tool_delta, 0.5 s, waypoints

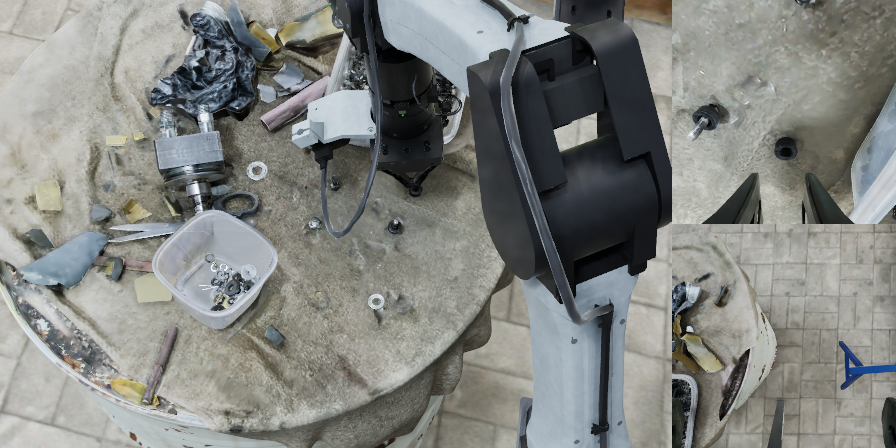R 40 470 788, -49 87 9, 19 1 98, 98. L 76 745 422, 14 99 -9, 0 9 100, 23. Camera 792, 0 90 43, 100 0 0

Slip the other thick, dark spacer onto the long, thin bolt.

R500500500 L495501520500488502499
